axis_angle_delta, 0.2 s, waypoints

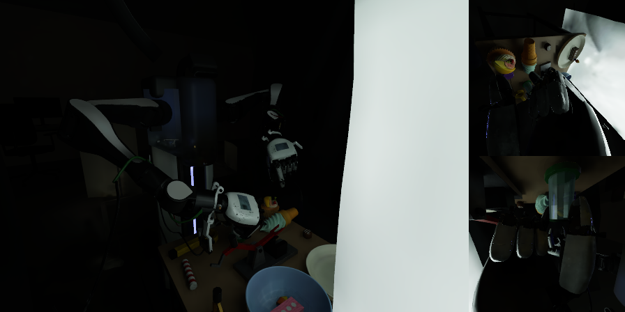R 347 -17 61, -73 58 -36, -62 -78 1, 37, tips 48 101 62, 50 39 68, 27 74 -2, 39 71 -18, 48 69 -36. L 302 184 131, -10 -30 -95, 95 -31 0, 36, tips 32 -110 65, 36 -40 73, 25 -74 9, 40 -72 -4, 57 -69 -15. Camera 821 -345 411, -81 53 -25, 55 84 0

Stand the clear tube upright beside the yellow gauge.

right position: 0.0 0.2 -0.7; rotation: 0.91 -0.25 0.34 0.6; gripper: 0.0; little: 0.0 0.0 0.0
left position: 0.0 0.0 0.0; rotation: -0.99 -0.05 -0.16 0.1; gripper: 4.2; thumb: 0.0 0.1 0.0; index: 0.0 -0.1 0.0
